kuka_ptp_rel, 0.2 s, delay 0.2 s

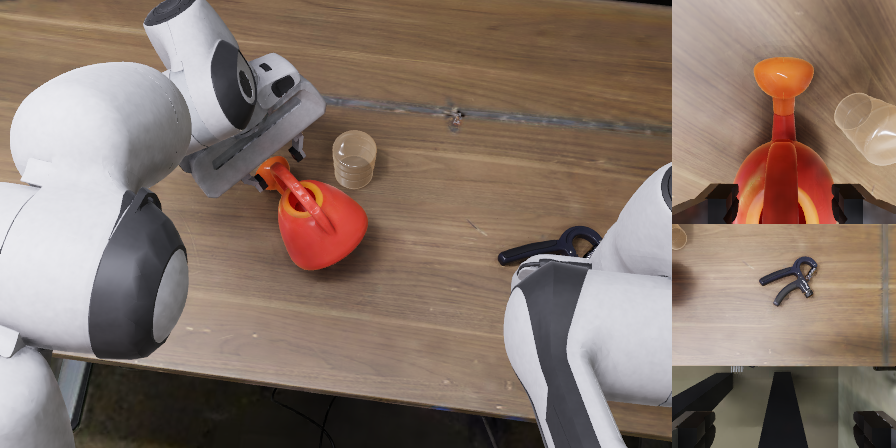R joints -1 -39 1 -158 -1 120 46, 332 -250 325, 1 -2 -100, 0 -100 2, 78. L joints -7 29 1 -112 -33 126 19, 570 134 128, -19 -41 -89, 70 -69 17, 52. Camera 25 -15 1135, 42 5 -91, 13 -99 0

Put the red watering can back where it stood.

L: PTP_REL {A1 0.07, A2 0.05, A3 -0.11, A4 0.02, A5 0.34, A6 0.11, A7 -0.15}
L: GRIP(41.4)
